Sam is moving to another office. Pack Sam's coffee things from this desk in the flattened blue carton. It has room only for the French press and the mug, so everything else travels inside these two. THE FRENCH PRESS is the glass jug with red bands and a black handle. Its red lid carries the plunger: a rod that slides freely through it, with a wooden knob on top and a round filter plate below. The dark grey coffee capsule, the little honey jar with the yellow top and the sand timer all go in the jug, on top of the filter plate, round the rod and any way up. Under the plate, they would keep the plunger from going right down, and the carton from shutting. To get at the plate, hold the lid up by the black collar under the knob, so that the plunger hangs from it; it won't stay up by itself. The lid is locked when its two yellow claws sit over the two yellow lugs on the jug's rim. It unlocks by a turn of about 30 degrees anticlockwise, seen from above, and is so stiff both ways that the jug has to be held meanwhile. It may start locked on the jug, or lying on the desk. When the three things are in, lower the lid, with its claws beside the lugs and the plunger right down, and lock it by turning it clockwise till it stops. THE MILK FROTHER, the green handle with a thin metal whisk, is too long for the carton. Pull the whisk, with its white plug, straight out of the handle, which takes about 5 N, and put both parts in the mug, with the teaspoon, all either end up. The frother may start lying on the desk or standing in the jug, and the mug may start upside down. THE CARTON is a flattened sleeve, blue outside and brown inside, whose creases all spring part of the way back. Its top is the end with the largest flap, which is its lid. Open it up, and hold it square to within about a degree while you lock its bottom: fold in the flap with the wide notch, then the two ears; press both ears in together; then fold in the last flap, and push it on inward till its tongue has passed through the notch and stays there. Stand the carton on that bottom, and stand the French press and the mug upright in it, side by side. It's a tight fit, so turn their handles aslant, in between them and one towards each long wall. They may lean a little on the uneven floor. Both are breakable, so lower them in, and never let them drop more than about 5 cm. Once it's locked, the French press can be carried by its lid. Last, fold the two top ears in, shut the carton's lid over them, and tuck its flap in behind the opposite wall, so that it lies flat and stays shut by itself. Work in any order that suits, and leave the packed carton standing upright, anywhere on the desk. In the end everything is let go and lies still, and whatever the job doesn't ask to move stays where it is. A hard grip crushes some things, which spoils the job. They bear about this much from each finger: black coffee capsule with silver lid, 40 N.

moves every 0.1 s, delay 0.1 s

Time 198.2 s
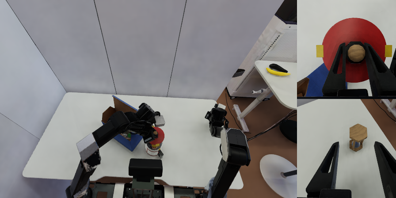C552 R620698379542550575587500451050 L516663324559579513521500402028

R507508509
R506507507
R505504505
R506503505
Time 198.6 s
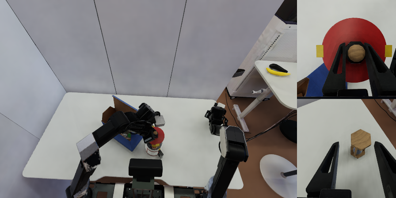C552 R621701382542551575587501451050 L516663324559579513521500402028

R506503505
R506504506
R505504505
R504503502
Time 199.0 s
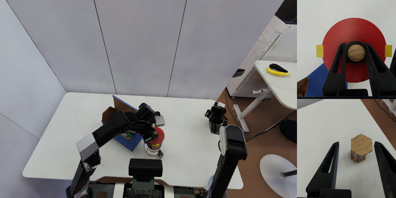C552 R622702384542551575587501451050 L516663324559579513521500402028

R504501500
R503499500500500499491
R503499500500501499491
R503499500500501499482
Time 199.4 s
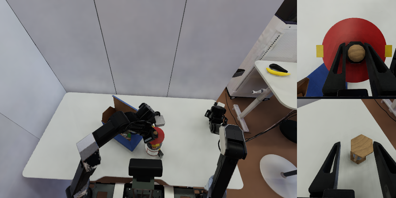C552 R623703385542551575587500451044 L516663324559579513521500402028

R502499500500500500482
R501500500500500500482
R501499500500500500483
R501500500500500500484
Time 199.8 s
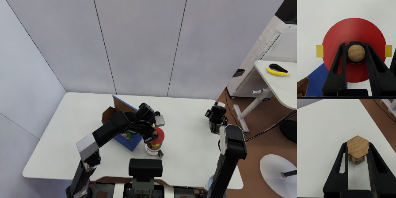C552 R623702385543551575587500450026 L516663324559579513521500402028

R501500500500500500491
R500500500500500500491
R499500500500500500491
hold
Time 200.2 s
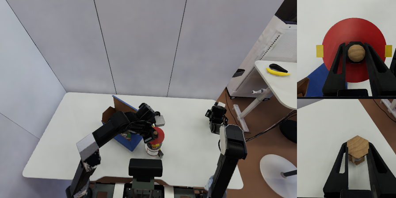C552 R624702385543551575587500450026 L516663324559579513521500402028

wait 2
R491489494500495500490
R483477488500489500490
R476474481501485500490
R473475478503483500490
R482483483503489500490
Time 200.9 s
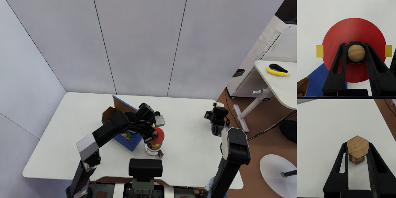C552 R616698380529552580594500466026 L516663324559579513521500402028

R482484483503490499490
R475485481502485499490
R481488484501489500490
R482486484502489500490
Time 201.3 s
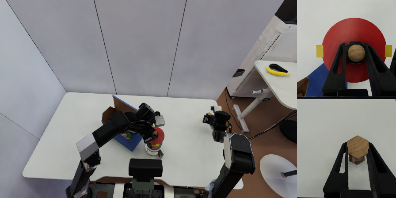C552 R607695374514552584599500483026 L516663324559579513521500402028

R475487480501484500490
R482490483501489500490
R482487483502489500490
R474488480501484500490
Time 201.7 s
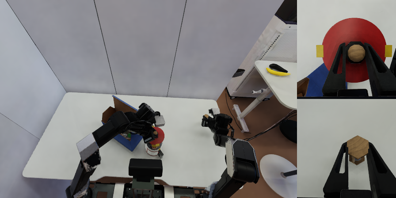C552 R600692369501551586600500499026 L516663324559579513521500402028

R482490484501489500490
R482488483501489500490
R474489479501484500490
R481490484501489500490
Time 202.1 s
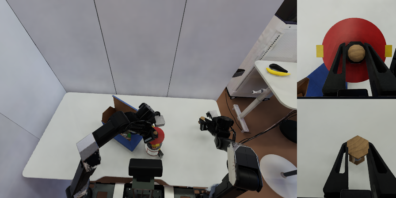C552 R590689362481551584598501521026 L516663324559579513521500402028

R481489484501489500490
R473489479501484500490
R480490484501488500490
R479489484501488500490
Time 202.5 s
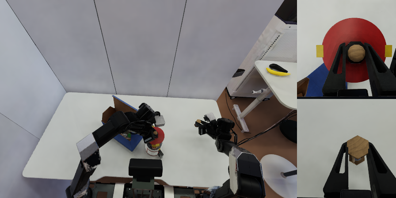C552 R581687356467551579592501538026 L516663324559579513521500402028

R473490479501484500490
R479490484501488500490
R479489484501488500490
R473489480501483500490
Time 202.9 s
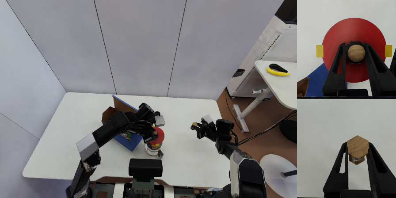C552 R573684349453551572584501554026 L516663324559579513521500402028

R479491485501488500490
R479490485501488500490
R473490479501483500490
R479491484501488500490
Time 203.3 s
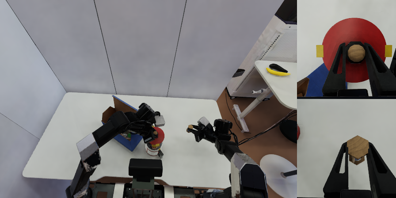C552 R564682343440551561572501570026 L516663324559579513521500402028

R478491484501488500490
R472490479501483500490
R478492484500487501490
R478491483500487501490
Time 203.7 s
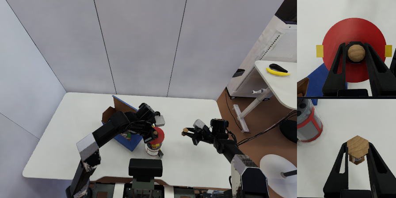C552 R555679337429551549558500582026 L516663324559579513521500402028

R473491478500483500490
R478493484500487500490
R479493485500488500490
R478494483500487500490
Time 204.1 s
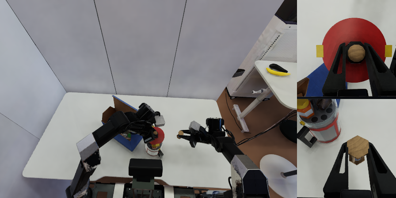C552 R547676331422550536542500591026 L516663324559579513521500402028

R478494483500487500490
R485496489500491500490
R488497491499493501490
R488498491499493501490
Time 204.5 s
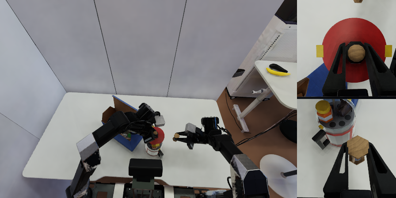C552 R541674326417550526529500596026 L516663324559579513521500402028

R489498491499493500490
R490498492500494500490
R491498494500495500490
R492498494500495500490
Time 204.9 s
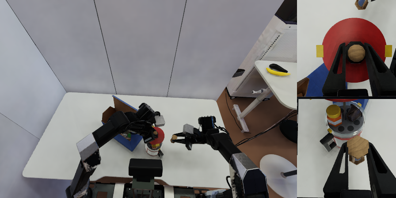C552 R537673324416550519522500598026 L516663324559579513521500402028

R492498494499495500490
R492498494499495500490
R494499495500496500490
R496500497
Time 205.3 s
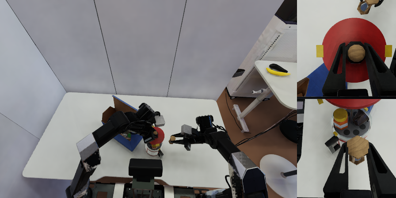C552 R535672322415550514517500599026 L516663324559579513521500402028

R498500498
hold
hold
R486501500
R474502502
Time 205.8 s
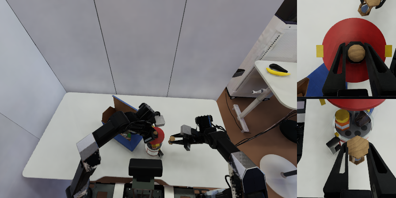C552 R534672322415550514516500599026 L516663324559579513521500402028

R468503501
R470504499
R477503498
R481504498
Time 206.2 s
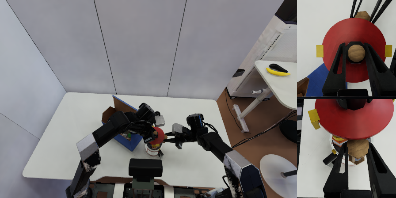C552 R524672324415550514516499599026 L516663324559579513521500402028

R484505500
R489505499
R494507499
R497508500
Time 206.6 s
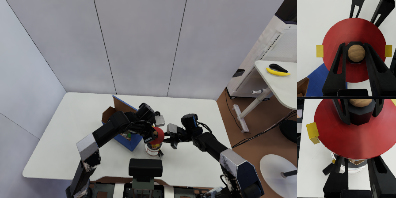C552 R519673324414550513515499599026 L516663324559579513521500402028

R498509500
R499509500
R500509500
R500509500
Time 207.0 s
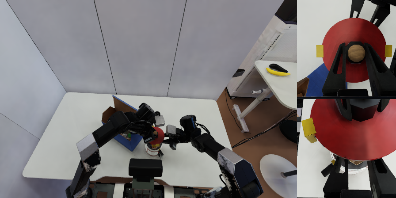C552 R518676324414550513514499599026 L516663324559579513521500402028

R500506500
R500503500
hold
hold
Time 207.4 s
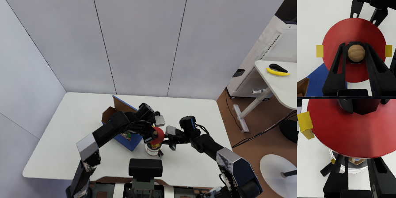C552 R518678324414550513514499599026 L516663324559579513521500402028

hold
R500500500500500500514
R500500500499500500510
R500500500500500500505
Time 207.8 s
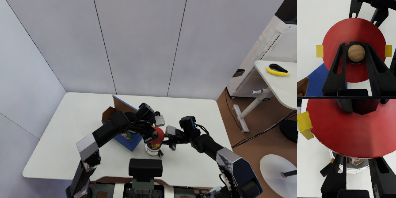C552 R518678324414550513515500599032 L516663324559579513521500402028

hold
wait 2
R513497499
R527495498
R538493499
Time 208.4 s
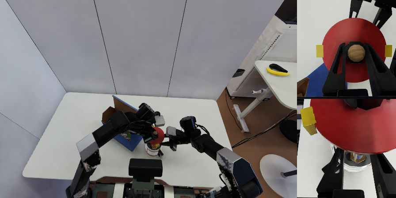C552 R520679322414551511512500599035 L516663324559579513521500402028

R542492501500504501500
R537493502500504501500
R521496490502511499506 L500505500500493500490
R507498476504518497506 L500511500500487500490
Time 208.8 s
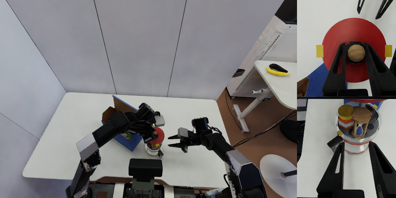C552 R533678321415551513516502599036 L516663325559579514524500403028

R500494472506509498500 L500509498500491500490
R491491468508507501500 L499511498500491501490
R488498470506514501500 L499513500500486501490
R484501466506513504500 L500515498500484501490
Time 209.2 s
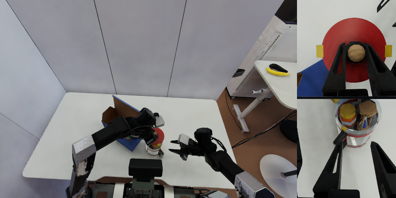C552 R533679314423554534540498592040 L516667325556579525540500408028

R482500471506511507500 L500516498500484501490
R484504477505510508500 L500516498500485501490
R486508480504510507500 L499516498500485500490
R489511483504511506500 L499516498500485500490
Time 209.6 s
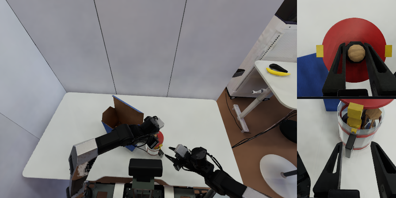C552 R529681309432546557563496578040 L516673325548579537561500421028

R489513483503511506500 L499515498500485501490
R489516483502511505500 L500516498500484501490
R489520484502511503500 L500518498500484501490
R489521485501509502500 L501516498500490502490
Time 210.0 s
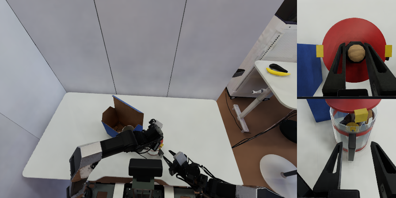C552 R529684307445535576581499559040 L515678326539579548578499438028

R489521486500507500500 L501512499500496502490
R492519489500506499500 L500509499499497501490
R493514492500502499500 L499506499
R495509495 L500507499
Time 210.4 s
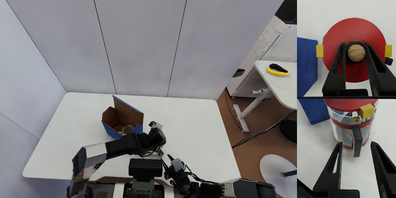C552 R527689304454532583588502548040 L515681325534579551583500444028

R498504498 L500509500
L500508499
L500507499
L499508499
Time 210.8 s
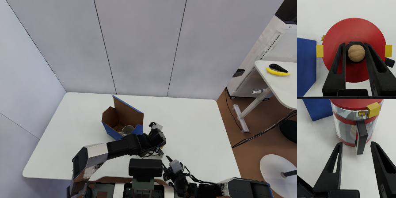C552 R525691303454532583587501548040 L516683325534579551583500444028

L499509499
L499508499
L498507499
L498507499
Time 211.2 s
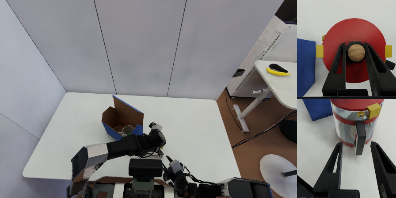C552 R525691303454532583588501548040 L516684326535578552583499444028

L498506499
L498506499
L499504499
L499504499
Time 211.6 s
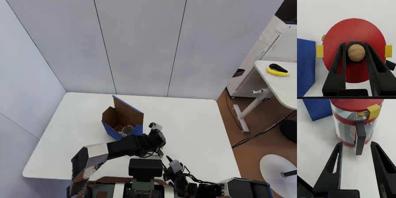C552 R525691303454532583588501548040 L516684326535578552583499445028

L499503499
L499503499
L499503499
L499503499
L499503499
L499503499
L499503499
L499502499
L499502499
L500502499
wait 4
R499502509500496499500
R497504516500492499500
R503505520501497499500
R504506519
R500507515
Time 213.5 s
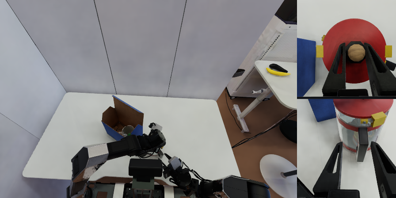C552 R524691307446532578582501557040 L516684326535578552583500445028

R497507512499501498500
R497506510
R498504509
R498503507
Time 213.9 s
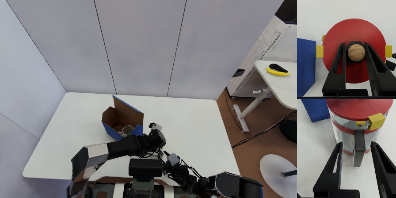C552 R523693310447533578583501556040 L516684326535578552583500445028

R498503507
R497503507
R498502506
R499501504
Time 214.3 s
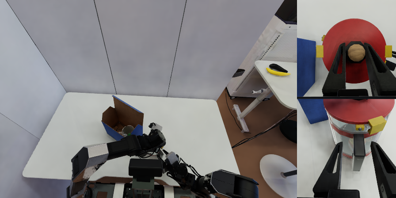C552 R522694312447533578583500556040 L516684326535578552583500445028

R500500502
R500500501501499500460
R500500501501499500460
R501501502500500499476
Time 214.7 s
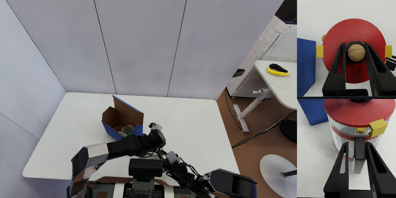C552 R521694313447532578583500556020 L516684326535578552583500445028

R500501501500500499487
R500501500500500500487
R500501500500500500487
hold
